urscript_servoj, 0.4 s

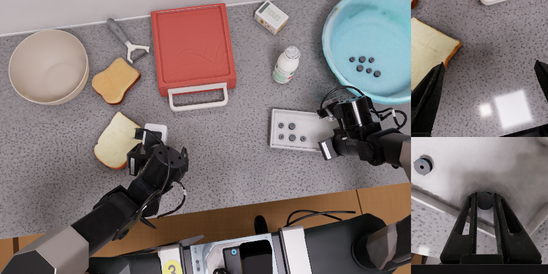R joints 9 98 -34 4 2 -5, 263 -280 38, 25 7 -97, 26 -96 0, 15. L joints -48 92 -47 5 24 -23, 280 126 144, 62 -16 -77, -25 -97 0, 94. Camera 109 54 987, 22 -3 -98, -15 -99 0
servoj([0.1610, 1.7168, -0.5970, 0.0784, 0.0287, -0.0896]) # right
rq_move(214) # right
servoj([-0.8356, 1.6086, -0.8215, 0.0823, 0.4109, -0.4065]) # left
rq_move(2) # left

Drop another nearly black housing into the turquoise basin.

servoj([0.1607, 1.6149, -0.7541, 0.3527, 0.0311, -0.0942]) # right
rq_move(231) # right
rq_move(0) # left
